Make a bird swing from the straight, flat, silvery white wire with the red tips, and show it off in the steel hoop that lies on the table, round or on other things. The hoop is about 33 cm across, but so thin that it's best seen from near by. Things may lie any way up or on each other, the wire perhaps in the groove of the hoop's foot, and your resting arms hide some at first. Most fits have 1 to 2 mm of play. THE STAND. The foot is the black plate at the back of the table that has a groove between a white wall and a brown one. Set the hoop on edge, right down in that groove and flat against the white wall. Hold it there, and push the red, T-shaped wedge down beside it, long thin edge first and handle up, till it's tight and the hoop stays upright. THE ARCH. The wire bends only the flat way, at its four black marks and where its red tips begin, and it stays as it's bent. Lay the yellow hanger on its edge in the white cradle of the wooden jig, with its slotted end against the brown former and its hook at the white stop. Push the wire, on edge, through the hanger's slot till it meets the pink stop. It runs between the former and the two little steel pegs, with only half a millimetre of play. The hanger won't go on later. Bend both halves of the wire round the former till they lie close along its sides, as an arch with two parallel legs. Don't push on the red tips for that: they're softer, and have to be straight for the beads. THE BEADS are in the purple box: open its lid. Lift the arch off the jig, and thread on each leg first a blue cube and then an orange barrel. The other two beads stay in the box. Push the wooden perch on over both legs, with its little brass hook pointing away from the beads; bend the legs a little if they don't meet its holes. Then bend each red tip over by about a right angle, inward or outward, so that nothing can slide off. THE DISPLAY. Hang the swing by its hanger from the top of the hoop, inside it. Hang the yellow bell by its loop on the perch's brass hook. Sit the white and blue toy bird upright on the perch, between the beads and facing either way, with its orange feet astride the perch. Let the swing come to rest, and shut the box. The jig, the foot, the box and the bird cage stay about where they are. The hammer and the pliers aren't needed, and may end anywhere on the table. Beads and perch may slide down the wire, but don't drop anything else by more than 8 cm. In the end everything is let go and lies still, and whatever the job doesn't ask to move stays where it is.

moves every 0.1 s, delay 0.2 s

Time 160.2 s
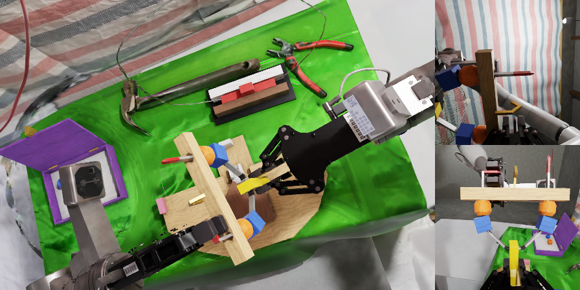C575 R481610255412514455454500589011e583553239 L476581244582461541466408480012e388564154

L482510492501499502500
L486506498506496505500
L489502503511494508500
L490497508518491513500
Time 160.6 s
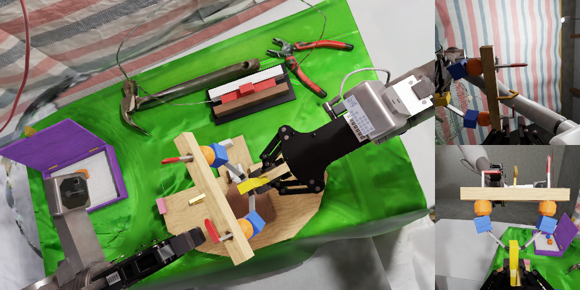C575 R481610255412514455454500589011e583553239 L470584241583463541470407476012e386562152

L490495511523489517500
L490494512526488518500
L489494512526489517500e499498493
L489494512526490518500e500499493
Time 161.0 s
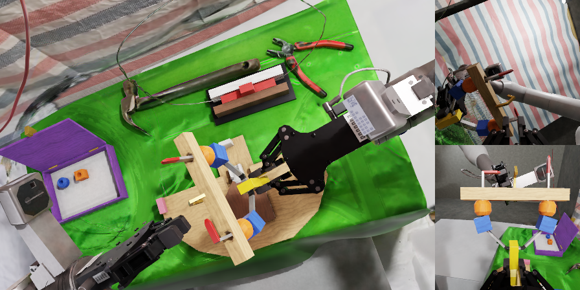C575 R481610255412514455454500589011e583553239 L467584244585469543493413451012e385560151

L489493513526489518500
L490493513526490518500
L490494512526491518500
L489493512526492518500
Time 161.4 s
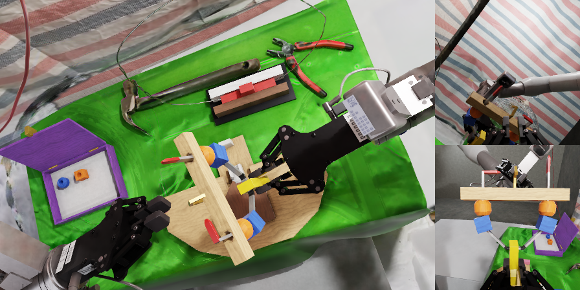C575 R481610255412514455454500589011e583553239 L462582249586477545526444422012e384559149

L489493513527493519500
L491493512523494517500
L492493511519495514500
L496494508513497509500
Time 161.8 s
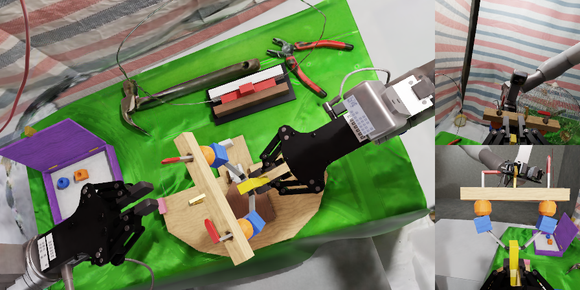C575 R481610255412514455454500589011e583553239 L459581252587484547543479412012e383558149

L500495508508498505500
L506496508504499502500
L510495508
L507497505
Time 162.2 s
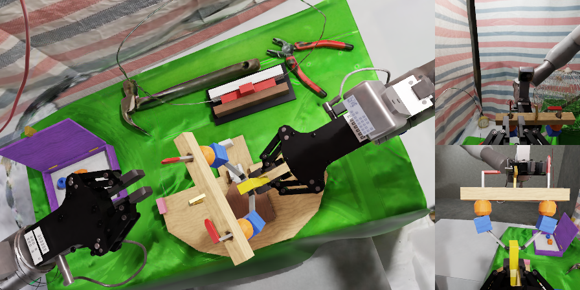C575 R481610255412514455454500589011e583553239 L458580255587487548548499412012e383558150

L503498502
hold
hold
L506498504
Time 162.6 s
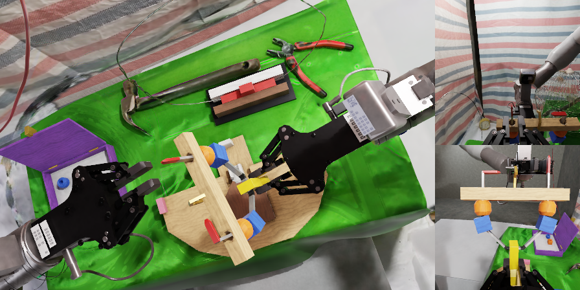C575 R481610255412514455454500589011e583553239 L461579257587487548548500412012e384559152

L513496508500501500500
L516495507
L513496507
L509498505
L507498504
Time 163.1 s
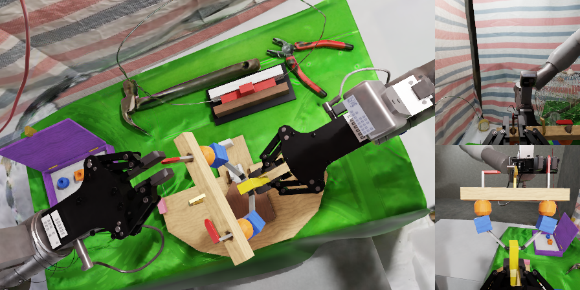C575 R481610255412514455454500589011e583553239 L466578260587487547547500412012e385561154

L503499502
hold
hold
hold
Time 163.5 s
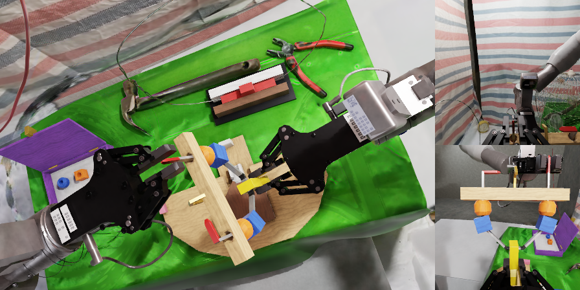C575 R481610255412514455454500589011e583553239 L467578261587487547547500412012e386562155

L500499500500500500488
L500499500500500500488
hold
hold
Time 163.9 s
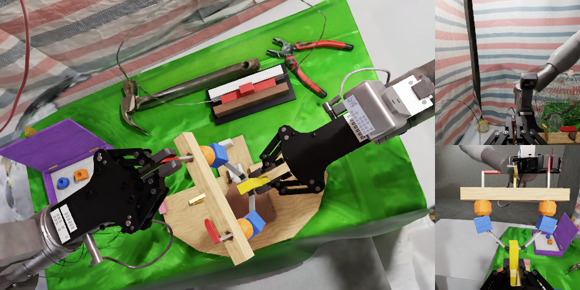C575 R481610255412514455454500589011e583553239 L467578261587487547547500412003e386562155

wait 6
L500500499509496504498
L501500498518492509498
L501500497521490510498
L501500497522489510498
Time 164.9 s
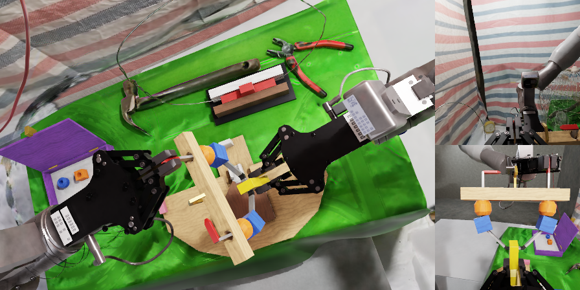C575 R481610255412514455454500589011e583553239 L467578261586487549550510414002e387562154

L501501497522489510498
L502501497521490509498
L502502498521490509498
L501502498521489509498
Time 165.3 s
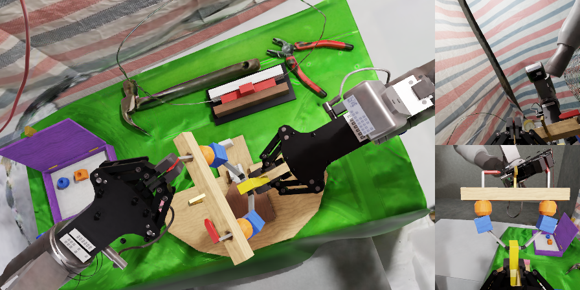C575 R481610255412514455454500589011e583553239 L468578260581484557557546432002e390565149

L501502498521489509498
L501502498521489509498
L501503499521489509498
L500503500521489509498
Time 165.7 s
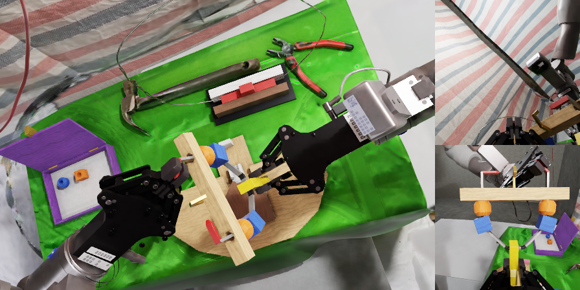C575 R481611255412514455454500589011e583553239 L469578259574477563554576463002e400571144

L500503500521489509498
L500504500521489509498
L500504501521489509498
L501504501521490510498
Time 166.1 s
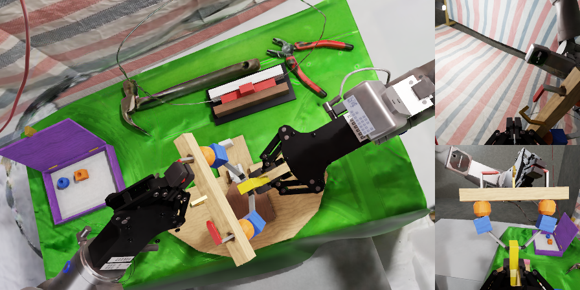C575 R481611255412514455454500589011e583553239 L469579258569468565543590498002e409575142

L501503501511494506498
L501502501502498501498
hold
hold
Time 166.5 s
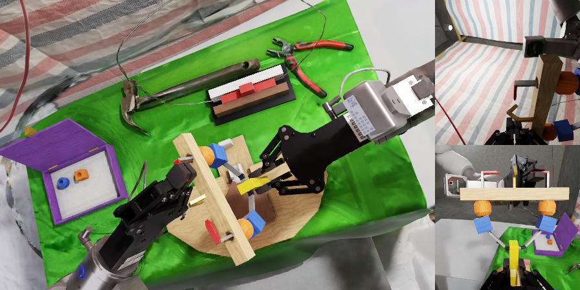C575 R481610255412514455454500589011e583553239 L469580258566463565534592518002e412576144

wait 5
L500501500500500500514
L500501500500500500508
L500501500500500500505
hold
hold
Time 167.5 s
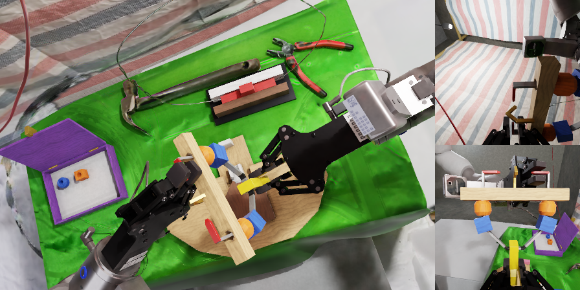C575 R481610255412514455454500589011e583553239 L470580258566463565535592518010e413577144

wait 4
L498500499
L496501498
L490505492
L485509487
L481516486497498498500
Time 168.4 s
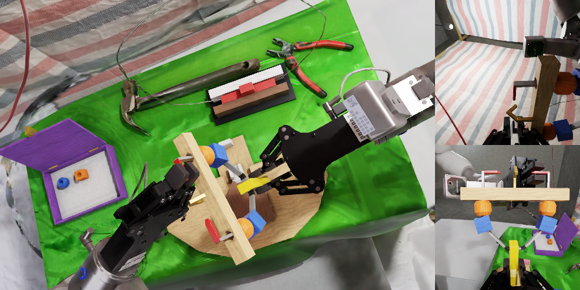C575 R481611255412514455454500589011e583553239 L468580257566462565535592518009e412576142

Re500494506 L479521487494496495500
R500500501502498498490e499492509 L478533492486491487500
R501500502504496496490 L477542497480486480500
R499497505507493493490 L480547497477484477500
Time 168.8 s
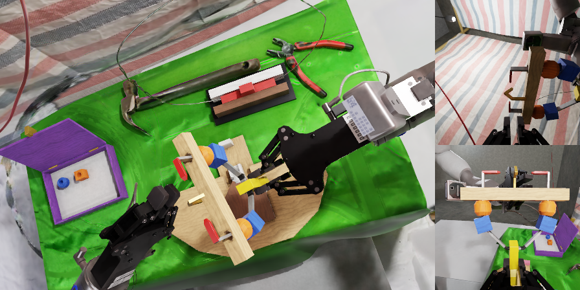C575 R482611255413515454453500588011e582551240 L459588253557462572543589513009e413575138

R499497506509490491490 L479547497477484477500
R498494510513487489490 L479546497478484477500
R498495510515485488490 L479546497478484477500e534499482
R495492510516484489490 L480546497478484477500e534498483
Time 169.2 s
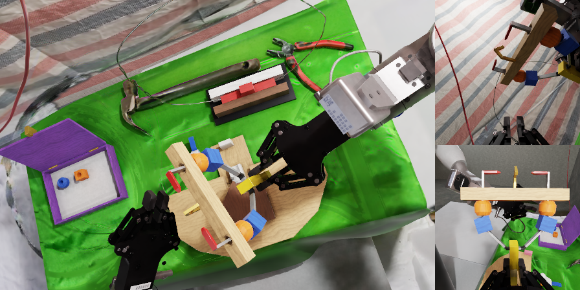C575 R482611257420529447444497583011e581547244 L451604252530471591567574502009e422575131

R496492510517485489490e487474523 L478545497478483477500
R496491510518485489490e488471522 L478545497478483477500
R498492511519485489490 L479542497479484477500
R496491510520486491490 L479541498479484478500
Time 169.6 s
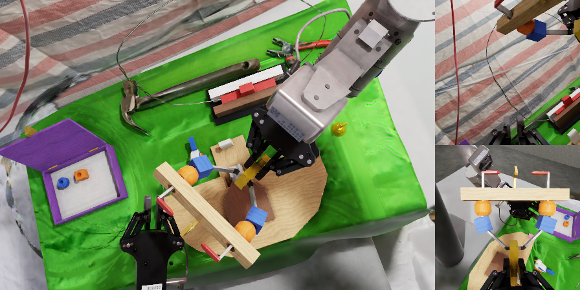C575 R482610261442557442425490565011e577539252 L441626251498500600590544502009e435574126

R496492509520486492490 L479541498479484478500
R496491509520486492490 L479540499480484477500e506501502
R496491509520486492490e490473513 L478539499480483477500e500504507
R496490509521487494490e492471511 L487526502486489484500
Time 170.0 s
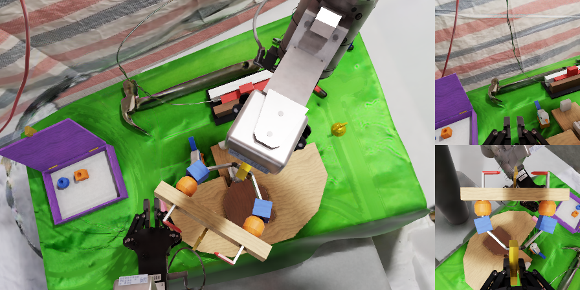C575 R481609264459577451414485549011e573531257 L434642250482529594597518514009e442574125

R497490510522487494490 L492513504492494490500
R498490509522487495490 L495505502497497496500
R496490509522488496490 L497499502e488502502
R496489509522488496490 L499498501e484501501
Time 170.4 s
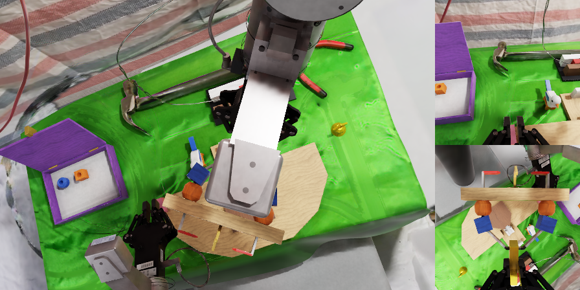C575 R480605269475593474405481524011e570521261 L428653249477551583596500526009e442575127

R496489508523488497490e496479504 L501499502
R496489508523489498490e498479503 L501499502
R498489509523489498490
R497488508523489499490
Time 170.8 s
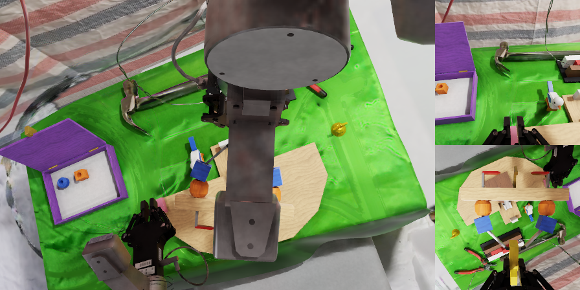C575 R479602274480598503402480503011e569515262 L428653249477550583596500527009e439575127

R497488507523490500490 Le489500501
R497487507523490500490 Le487500501
R498488508523491500490
R498487509523492501490
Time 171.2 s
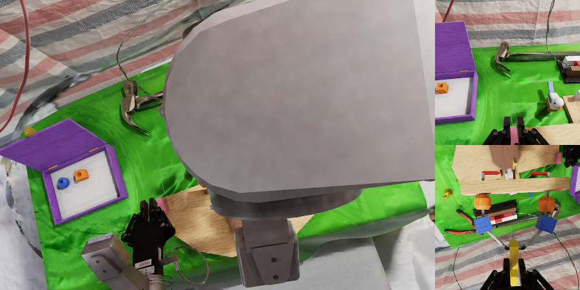C575 R478598278478593529403482485011e569511263 L428653249476550583596500527009e437575128

R498488507523492502490
R498487507523492502490e494491502
R499487506523492502490e491491503
R498485509524493503490
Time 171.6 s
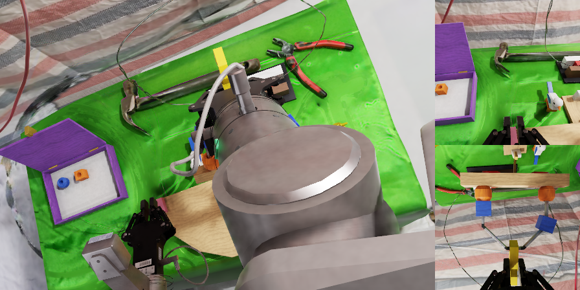C575 R477592283469575559406487468011e568509263 L428652249477550583596500527009e435575128

R499487508523494503490 Le493500501
R498487507523494503490 Le492500501
R498487507523495504490
R498492508518497503490e502525499
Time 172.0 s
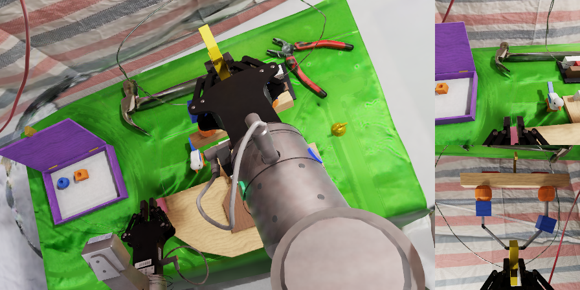C575 R475584288459547578410494456011e565509264 L428652249476550583596500527009e434575128

R499497508514498502490e509531496
R498504513510502503490
R494509516508504503490
R491508514506503503490e503539492
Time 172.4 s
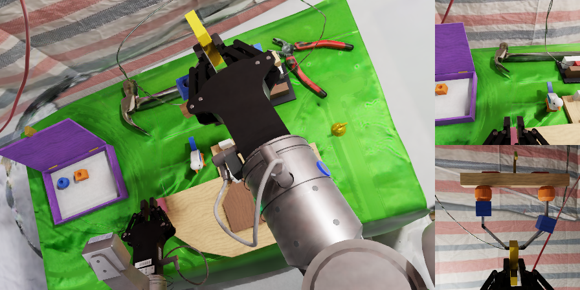C575 R474580291454528584412500452011e564516263 L428652249477550584596500527009e434575128

R496509511503504503490
R499506506501503501490
R499502501e501508498
hold
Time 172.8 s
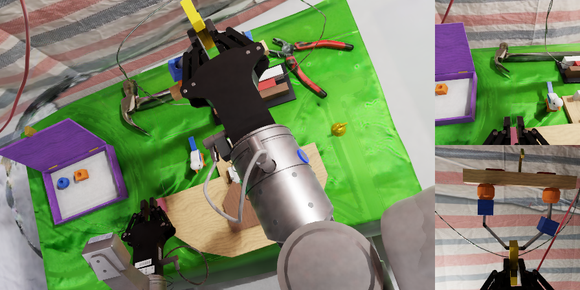C575 R471583296457520588410500457011e564527262 L428652249477550584596500527009e434575128

hold
hold
hold
hold
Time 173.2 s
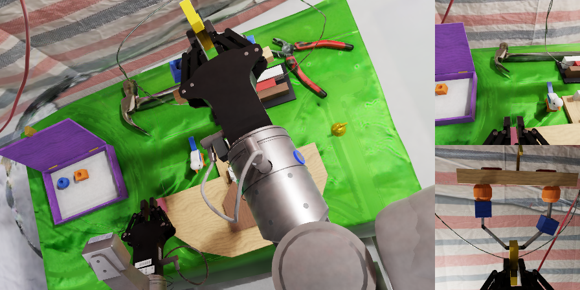C575 R471583296458520588410500457011e564529261 L428652249477550584596500527009e434575128

hold
hold
hold
hold
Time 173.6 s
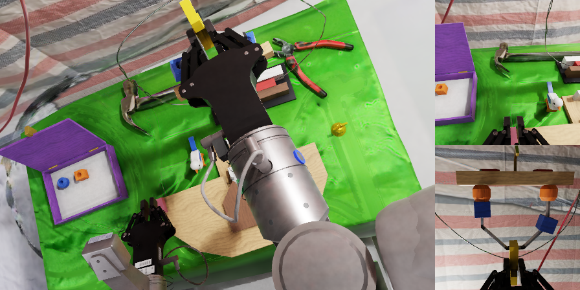C575 R471583296458520588410500457011e565529261 L428652249477550584596500527009e434575128

hold
hold
hold
hold
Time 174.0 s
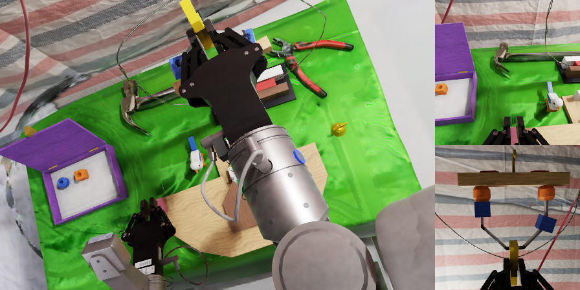C575 R471583296458520588410500457011e565529261 L428652249477550584596500527009e434575128

hold
hold
hold
hold
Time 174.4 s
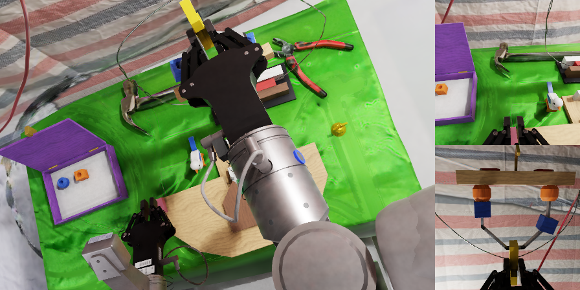C575 R471583296458520588410500457011e565529261 L428652249477550584596500527009e434575128

hold
hold
hold
hold
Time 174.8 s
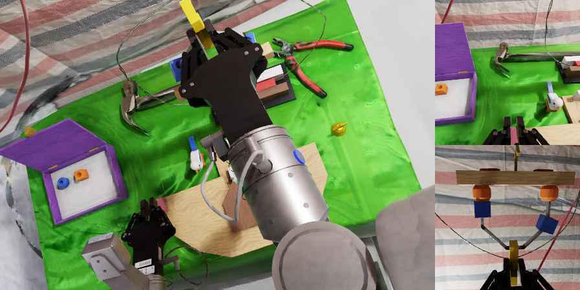C575 R471583296458520588410500457011e565529261 L428652249477550584596500527009e434575128

hold
hold
hold
hold
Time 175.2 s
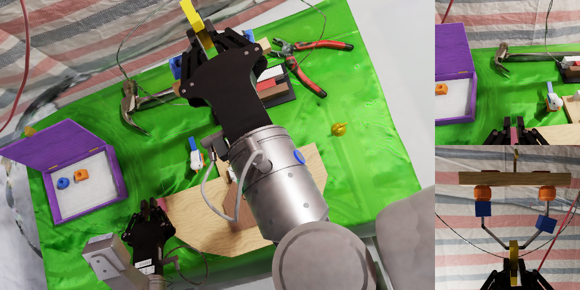C575 R471583296458520588410500457011e565529261 L428652249477550584596500527009e434575128

hold
hold
hold
hold
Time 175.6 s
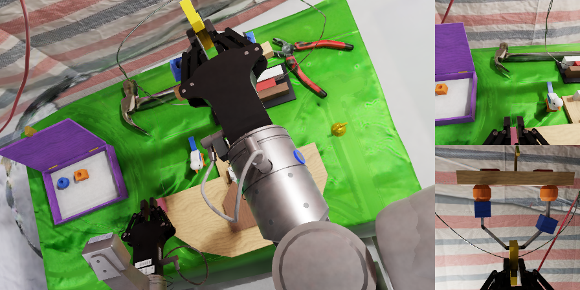C575 R471583296458520588410500457011e565529261 L428652249477550584596500527009e434575128

hold
hold
hold
hold
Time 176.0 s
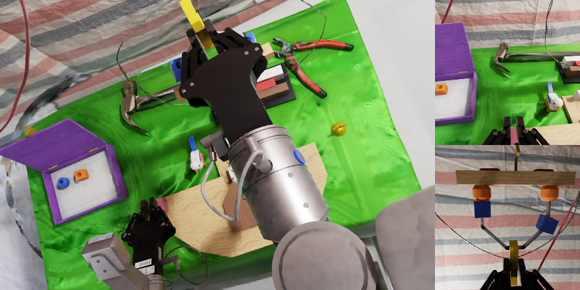C575 R471583296458520588410500457011e565529261 L428652249477550584596500527009e434575128

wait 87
L503493503501503499491
L506486506502506499491
L512469515504514499500
L519455522505521499500
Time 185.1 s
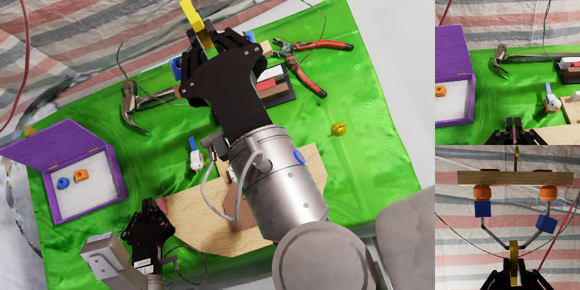C575 R471583296458520588410500457011e565529261 L429651250479549585597500524001e432575128

L519446526507523499500
L519445527507522498500
L519446526507522499500
L518445527508522499500
